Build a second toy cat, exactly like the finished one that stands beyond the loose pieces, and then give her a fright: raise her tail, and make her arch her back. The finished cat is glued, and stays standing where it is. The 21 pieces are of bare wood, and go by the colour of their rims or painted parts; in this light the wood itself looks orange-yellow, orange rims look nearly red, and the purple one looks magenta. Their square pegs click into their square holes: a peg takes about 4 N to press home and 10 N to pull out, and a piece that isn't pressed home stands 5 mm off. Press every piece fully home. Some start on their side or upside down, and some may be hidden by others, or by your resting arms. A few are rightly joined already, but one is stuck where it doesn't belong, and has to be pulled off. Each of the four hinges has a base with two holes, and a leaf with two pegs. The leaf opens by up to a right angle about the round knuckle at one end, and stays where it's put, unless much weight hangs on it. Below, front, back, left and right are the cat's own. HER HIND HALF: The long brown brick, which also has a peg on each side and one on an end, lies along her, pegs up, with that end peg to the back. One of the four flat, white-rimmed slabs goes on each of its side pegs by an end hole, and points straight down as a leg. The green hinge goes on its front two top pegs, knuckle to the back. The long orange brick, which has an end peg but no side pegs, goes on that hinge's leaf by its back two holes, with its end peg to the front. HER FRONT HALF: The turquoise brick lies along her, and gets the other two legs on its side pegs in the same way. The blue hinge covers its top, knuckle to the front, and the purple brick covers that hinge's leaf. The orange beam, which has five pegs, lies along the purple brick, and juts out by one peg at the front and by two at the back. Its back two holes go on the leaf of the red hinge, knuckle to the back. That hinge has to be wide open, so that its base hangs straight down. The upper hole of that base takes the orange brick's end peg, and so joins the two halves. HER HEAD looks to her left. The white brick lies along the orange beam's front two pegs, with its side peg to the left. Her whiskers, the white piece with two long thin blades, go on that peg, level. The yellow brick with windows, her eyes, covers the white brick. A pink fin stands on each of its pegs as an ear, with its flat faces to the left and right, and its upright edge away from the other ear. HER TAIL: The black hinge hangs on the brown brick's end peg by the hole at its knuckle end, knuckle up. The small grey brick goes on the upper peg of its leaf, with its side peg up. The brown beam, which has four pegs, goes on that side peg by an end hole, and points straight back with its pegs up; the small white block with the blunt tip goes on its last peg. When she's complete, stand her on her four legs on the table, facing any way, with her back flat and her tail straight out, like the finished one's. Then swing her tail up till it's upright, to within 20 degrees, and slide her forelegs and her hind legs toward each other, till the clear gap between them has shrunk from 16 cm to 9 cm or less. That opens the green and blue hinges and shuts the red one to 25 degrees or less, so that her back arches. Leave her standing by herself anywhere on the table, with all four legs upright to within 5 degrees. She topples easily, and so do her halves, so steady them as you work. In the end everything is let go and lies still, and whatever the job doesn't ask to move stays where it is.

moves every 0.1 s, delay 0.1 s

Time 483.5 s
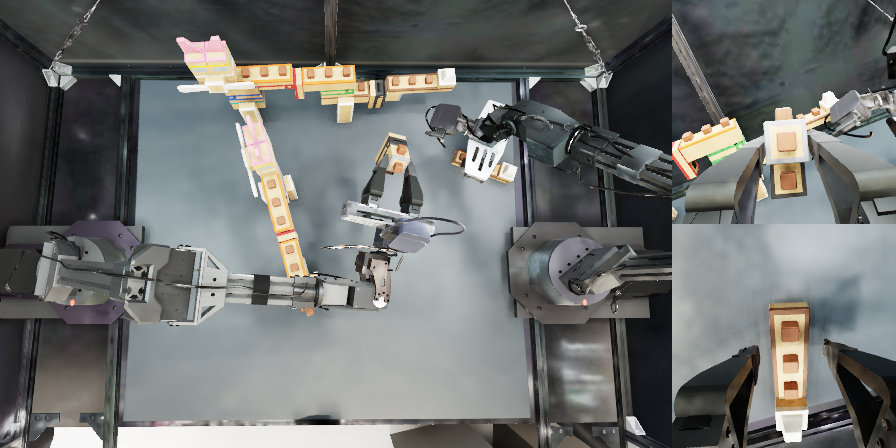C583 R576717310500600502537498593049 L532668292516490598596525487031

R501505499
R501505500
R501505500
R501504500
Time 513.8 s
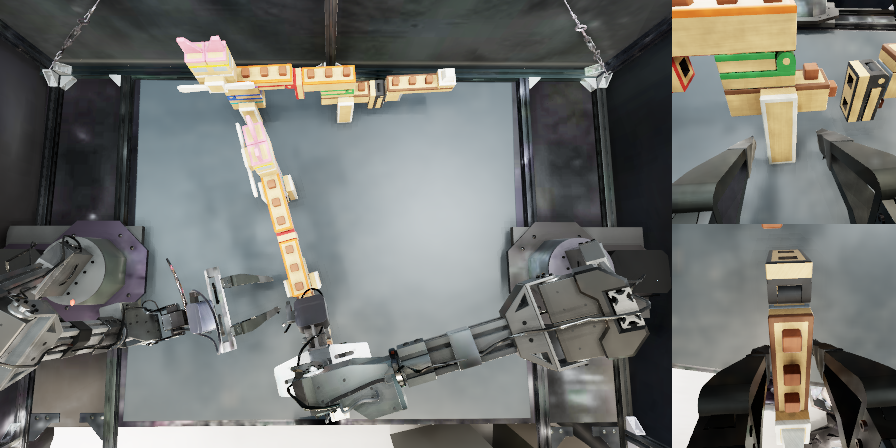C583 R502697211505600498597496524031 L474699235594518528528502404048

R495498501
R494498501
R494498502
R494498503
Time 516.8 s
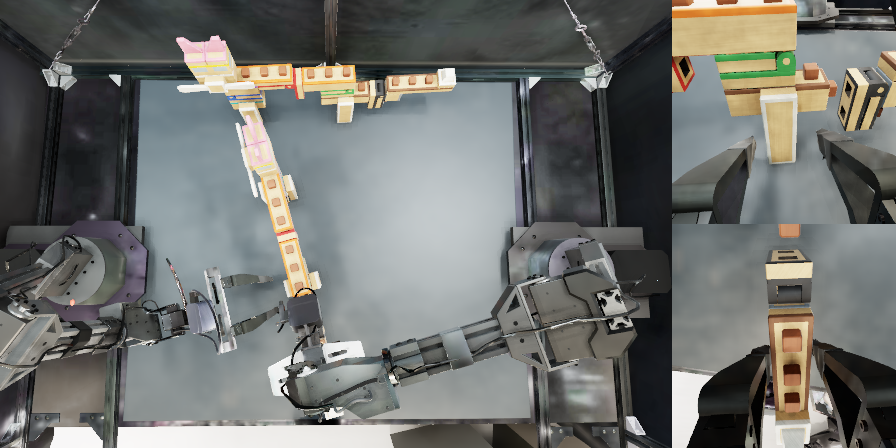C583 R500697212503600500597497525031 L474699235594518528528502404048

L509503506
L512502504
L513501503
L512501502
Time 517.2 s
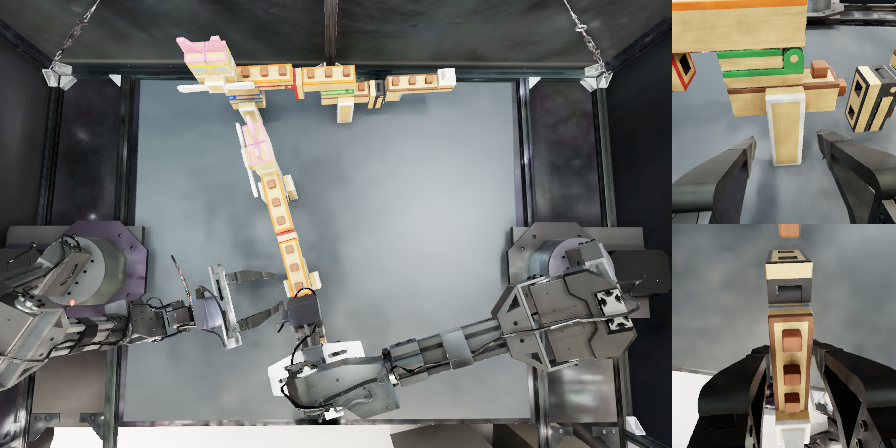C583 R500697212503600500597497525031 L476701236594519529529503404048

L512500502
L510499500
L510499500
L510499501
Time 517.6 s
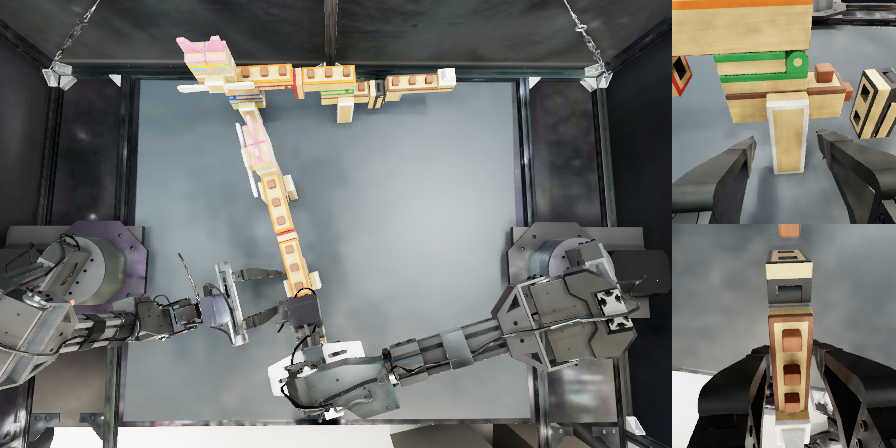C583 R500697212503600500597497525031 L478701237594519529529503404048

L511499501
L509498501
L506498500
L505498499
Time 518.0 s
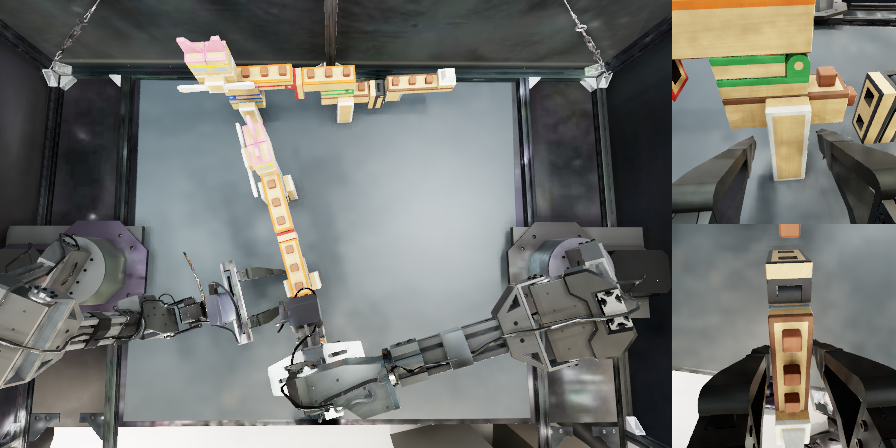C583 R500697212503600500597497525031 L480702238594520529529503404048

L505498498
L504498499
L504498499
L503498500
hold
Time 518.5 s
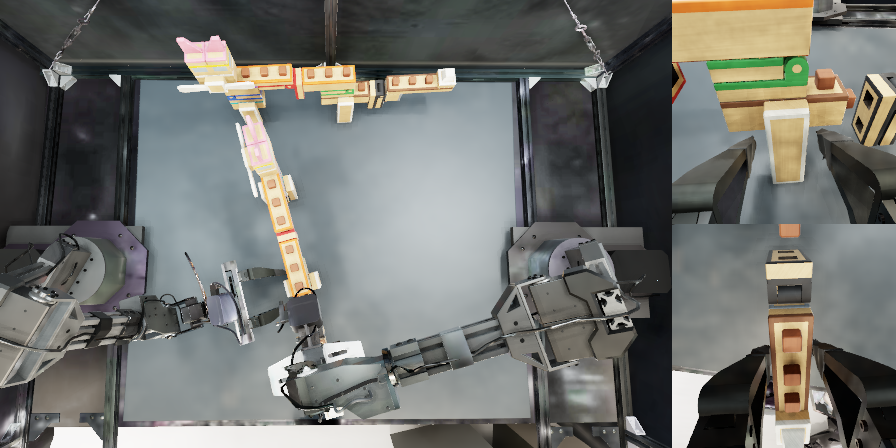C583 R500697212503600500597497525031 L481702238594519529529503404048

hold
hold
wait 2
L500500500501500500460
L500500500501500500460
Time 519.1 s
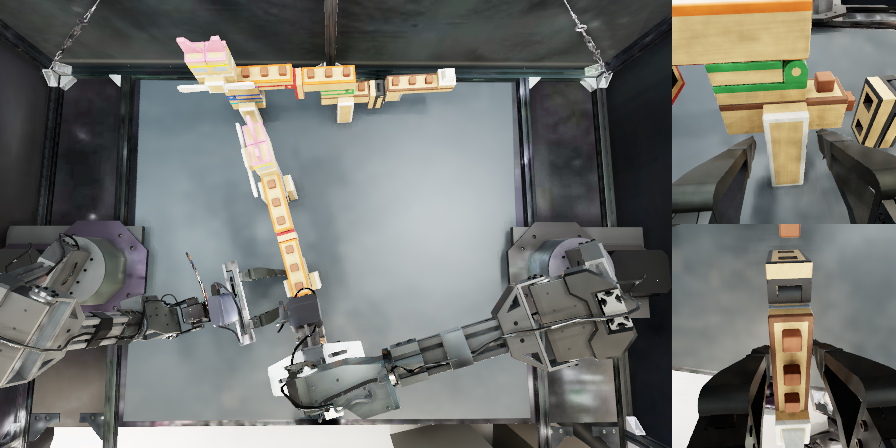C583 R500697212503600500597497525031 L481701238594519529529503404042

L500500500500500500465
L500500500500500500469
L500500500500500500470
L500500500500500500470
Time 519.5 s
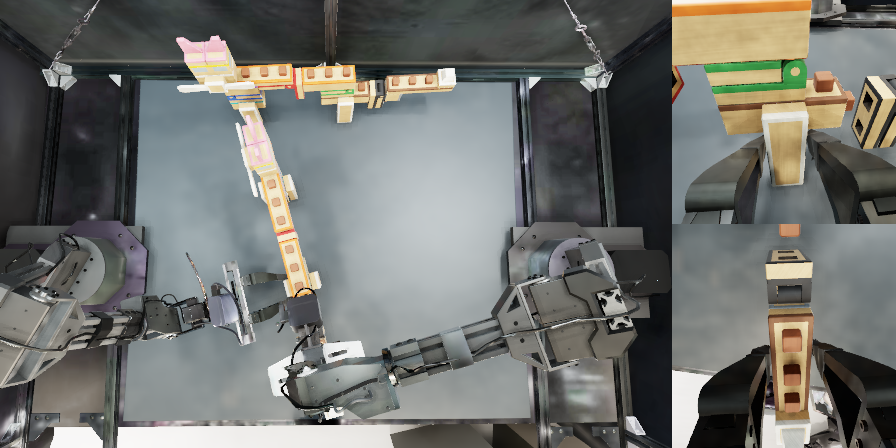C583 R499697212503600500597497525031 L481701238594519529529503404031

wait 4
R500499501501500501490
R501499502502501502490
R501500503
R501501503
R501502502
R501502502
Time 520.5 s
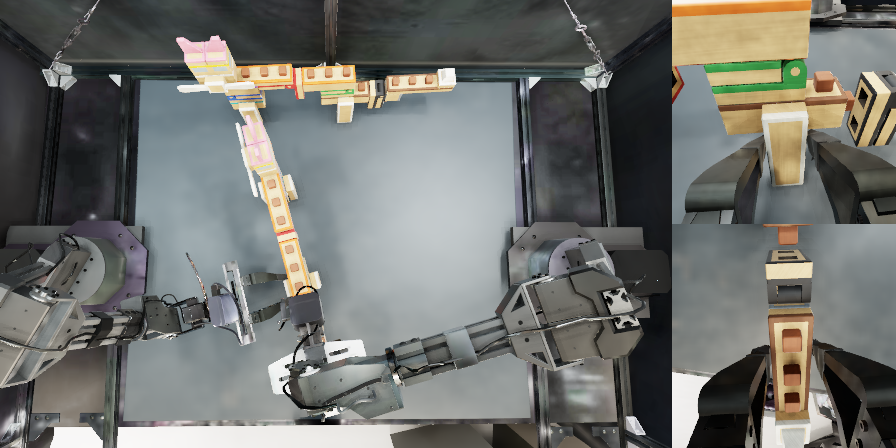C583 R499697213501600501597498523031 L481701238594519529529503404031

R500503503
R500502505
R500502504
R500502503
R501502502
R501502502
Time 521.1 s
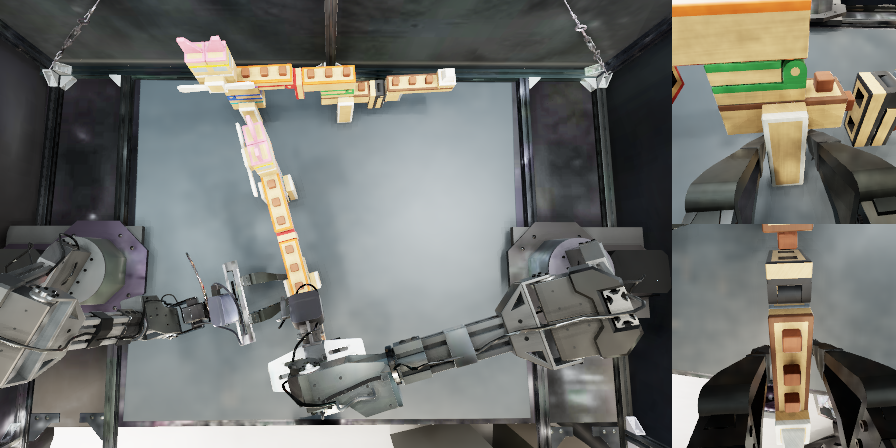C583 R499697213501600501597498523031 L481701238594519529529503404031

R501502502
R501502501
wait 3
R500500501
R499502502
R499501502
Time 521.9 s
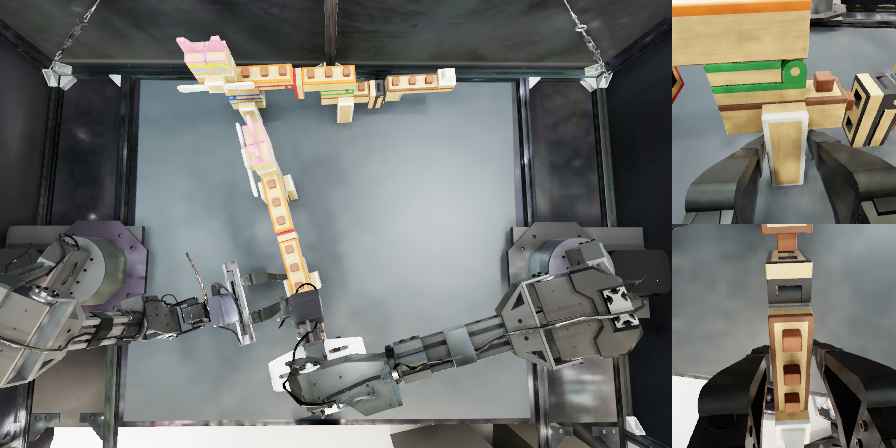C583 R499697214502600501597498524031 L481701238594519529529503404031

R499500503
R499500503
R500500502
R499500503
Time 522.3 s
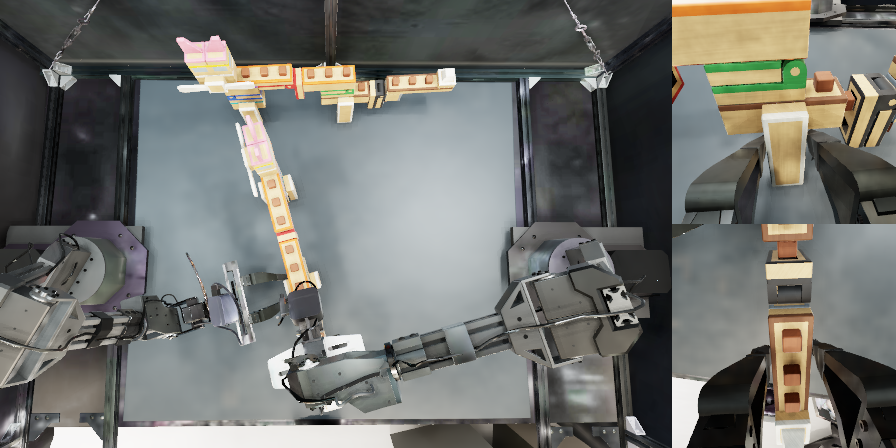C583 R499697215502600501597498524031 L481701238594519529529503404031

R500501503
R499500503
R500501502
hold
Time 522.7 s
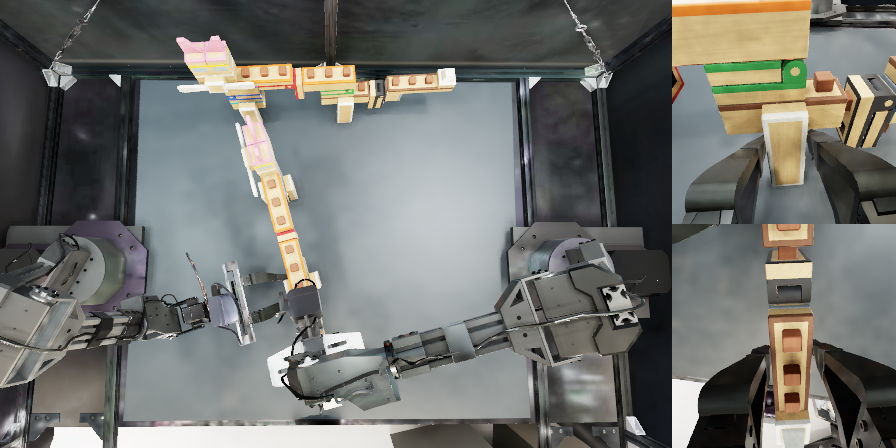C583 R499697216502600501597498524031 L481701238594519529529503404031

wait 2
R499500503
R499500505
R498500507 L500500499
R498500507
R497500510501500500490 L500500497
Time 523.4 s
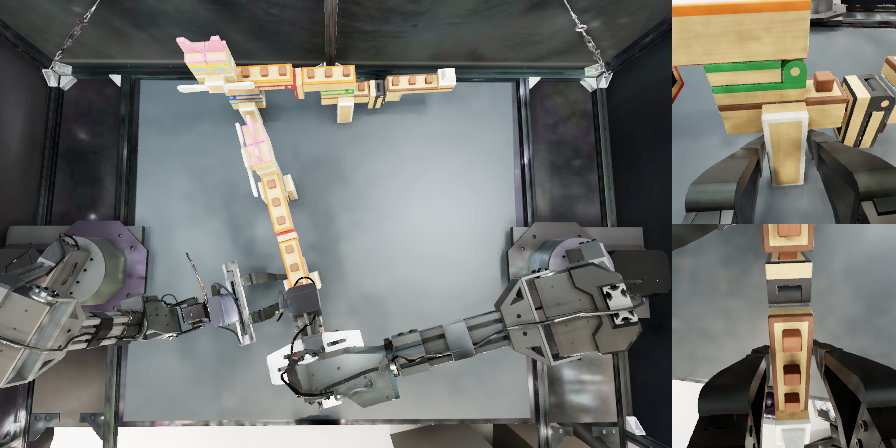C583 R499697216501600501597498524031 L481701238594519529529503404031

R497500511 L500500496
R497500513501500501490 L501499495
R496500513 L501500493
R496501515502500501490 L502500491
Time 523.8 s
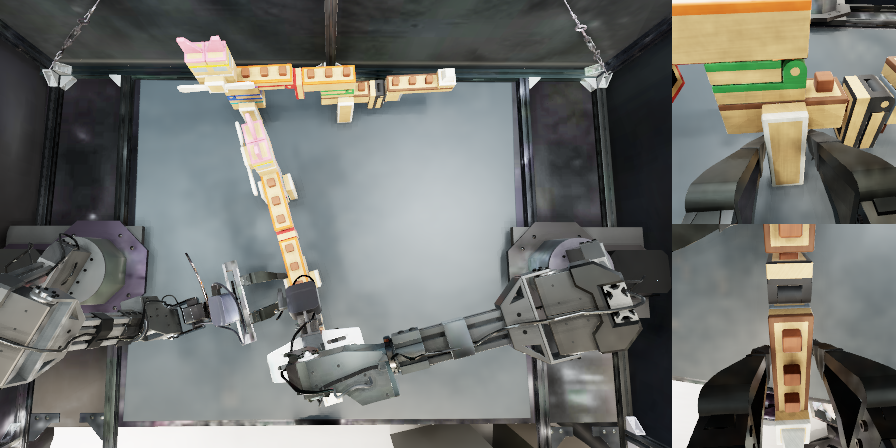C583 R499697217502600501597498526031 L482701238593519530530503405031

R495501517 L502500490
R494500516 L502499490
R494501516502501500490 L502500490
R494501516502501499490 L502500490
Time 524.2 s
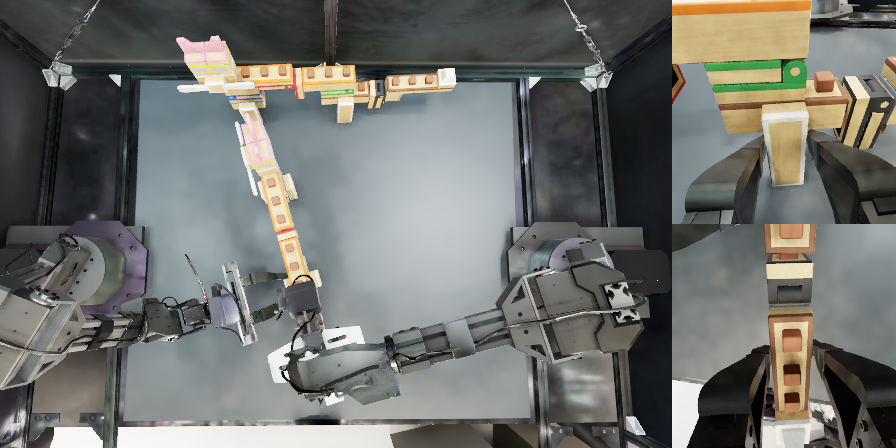C583 R499697217502600501596498527031 L482701238593519531531503405031

R493500516501502502490 L502499490500503499490
R493502515501502504490 L501500490500503500490
R494502512501502504490 L500500491500503500490
R495501510501502502490 L500500492500503500490
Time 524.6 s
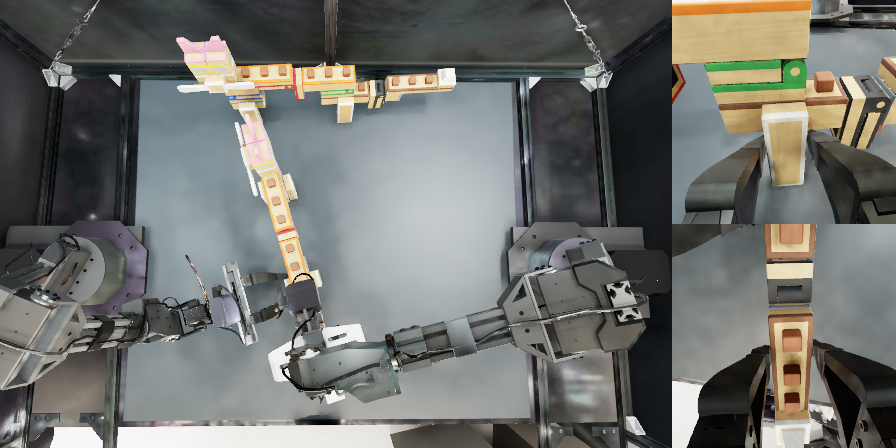C583 R499697218501600501596498528031 L482701238593519532532503405031

R495501507 L500499493500503500490
R495500506501503500490 L500500494
R496500505 L500500495
R495500504 L499499495
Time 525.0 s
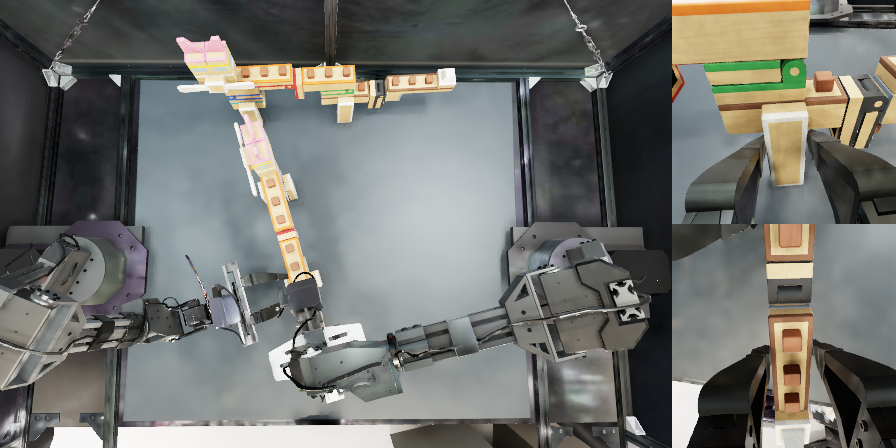C583 R499697218501600501596499527031 L482701238593519531531503405031

R496502503 L499499496
R496501502501502500490 L498500498
R496502502 L498500498
R496502500 L497500499
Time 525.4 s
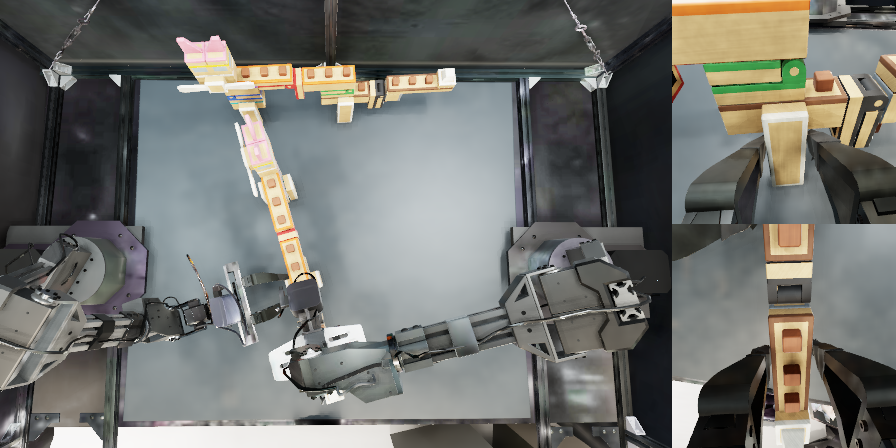C583 R499697218501600501596498526031 L482701238593519531531503405031

R496502499500502500490 L497500500
R496502498 L497500501
R497501498 L497500502
R497502498 L496500502
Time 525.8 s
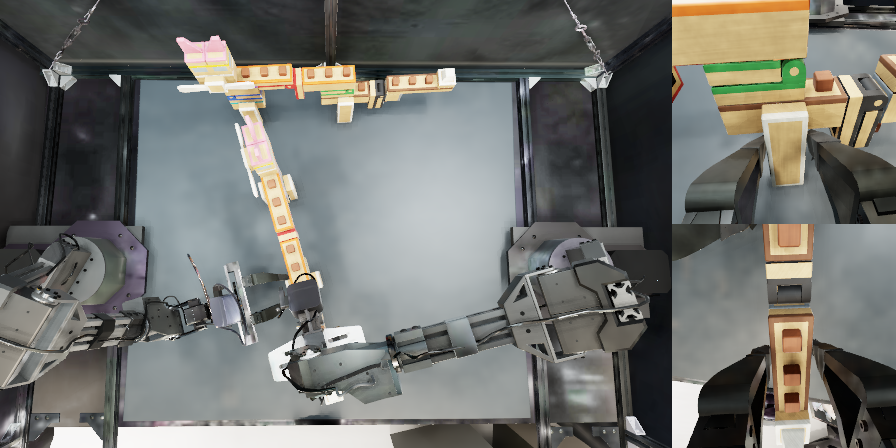C583 R499697218502600501597498526031 L482701238594519530530503405031

R497502498 L497500501
R497502498 L497500502
R497502498 L497500502
R497502498 L497499501
R497502499 L498499501
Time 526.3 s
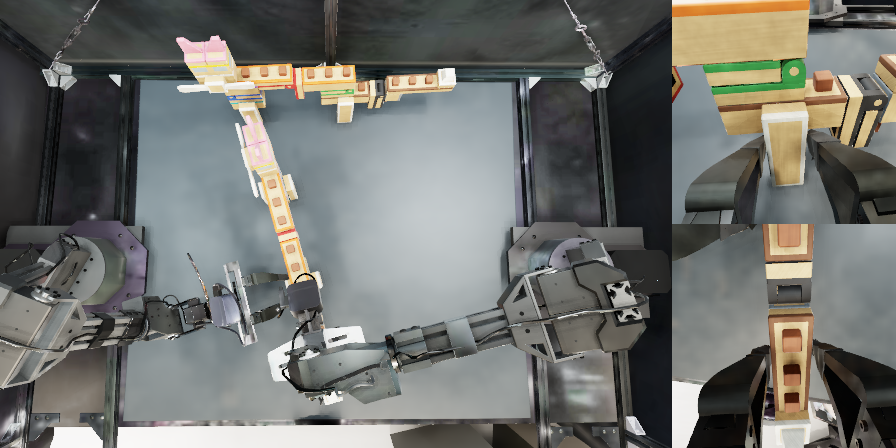C583 R499697218501600501597498525031 L482701238594519529529503404031

hold
hold
hold
hold
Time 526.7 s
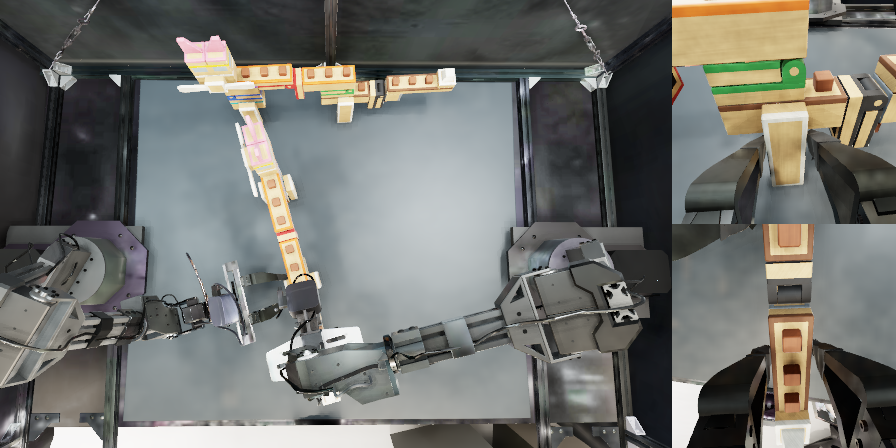C583 R498697218501600501597498524031 L482701238594519529528503404031

R500501500500500500519 L500500501500499499519
R500500500500500500519 L500500501500500499519
R501500500500500500516 L500500501500500500516
R503501497 L500502502
R503501496 L499502502
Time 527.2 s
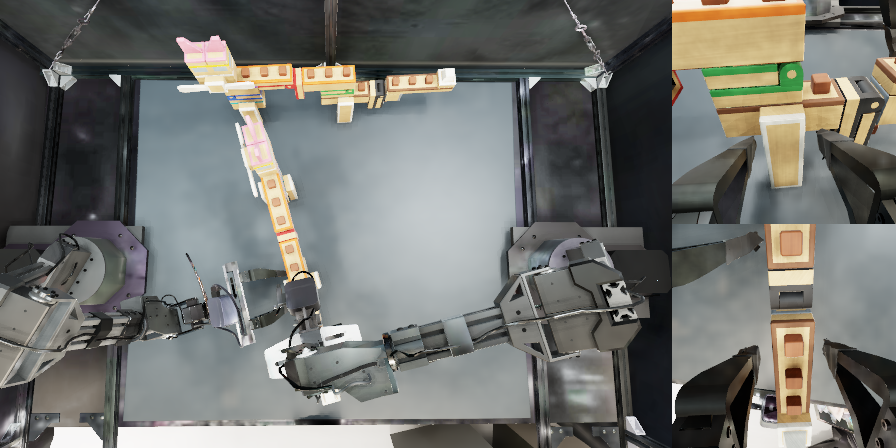C583 R497697219501600502597499524048 L482701237594518528528504404048

R503501497
R503501497
R503495497
R503489497
R502484497499499500500
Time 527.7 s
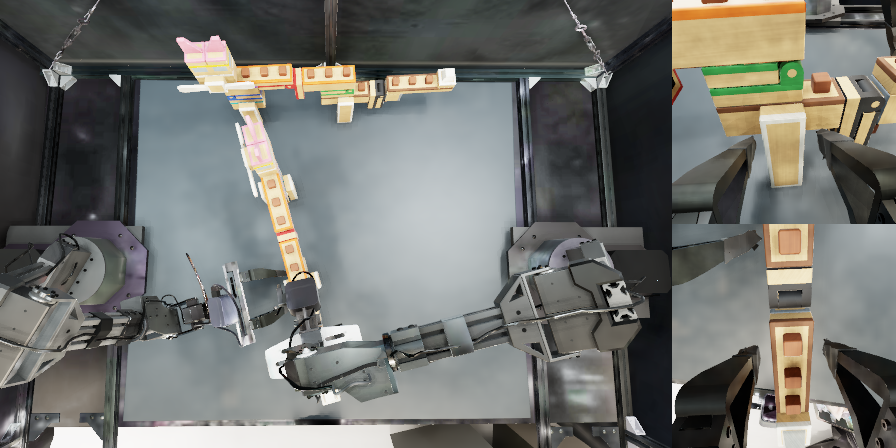C583 R498697218501600502597498524048 L482701237594518528528504404048

R500479497498497502500
R500476496498496504500
R500474497498496505500
R502475495498493507500
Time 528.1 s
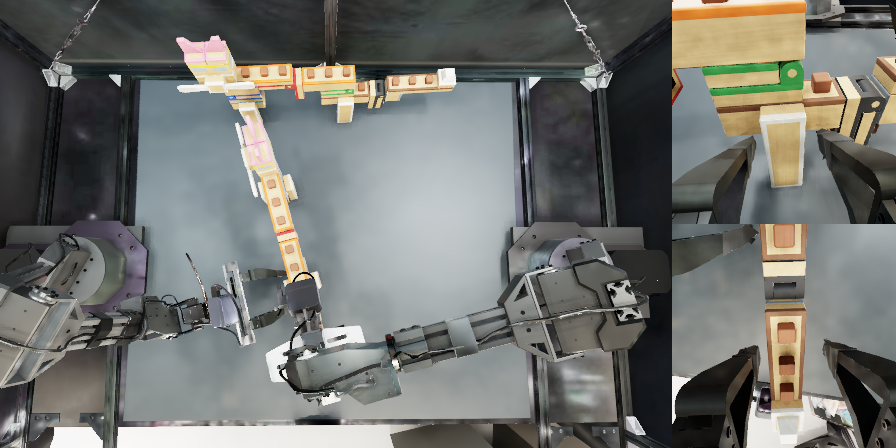C583 R499693218502600501597498526048 L482701237594518528528504404048

R505477494497491509500
R505482494497492508500
R508485494497490509500
R511487494497487510500
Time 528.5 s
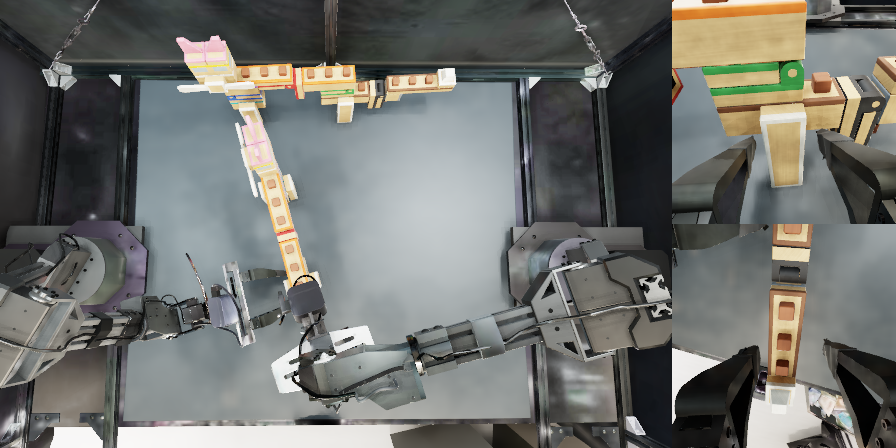C583 R500687217493600498594507534048 L482701237594519528528504404048

R509489495497490509500
R511491495497490510500
R513492495498488511500
R512491495498489510500
